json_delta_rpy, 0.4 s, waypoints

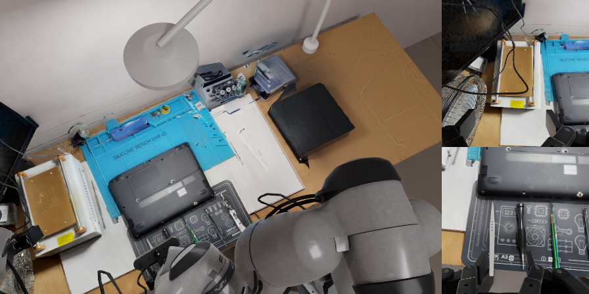R 173 98 101, 36 1 -93, 7 -100 2, 51. L 344 357 369, 45 -2 -89, -1 -100 2, 88. Camera 63 -7 1201, 30 -15 -94, -45 -89 0

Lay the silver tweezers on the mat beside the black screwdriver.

{"right": {"position": {"x": 10.4, "y": -34.8, "z": 38.5}, "rotation": {"roll": 0.6, "pitch": 8.3, "yaw": 0.8}, "grip": 0.56}}
